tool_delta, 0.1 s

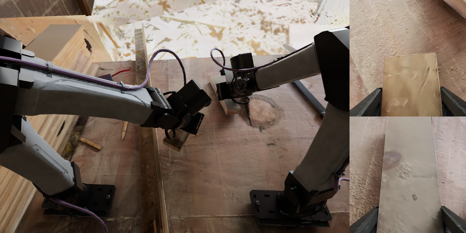R 205 522 507, -11 79 60, 98 0 18, 55. L 36 464 332, 28 78 55, 88 3 -48, 58. Camera 562, -2 81 59, 100 2 0

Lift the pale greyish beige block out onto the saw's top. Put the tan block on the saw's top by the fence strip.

R521501498499507501460 L494515539503510493459
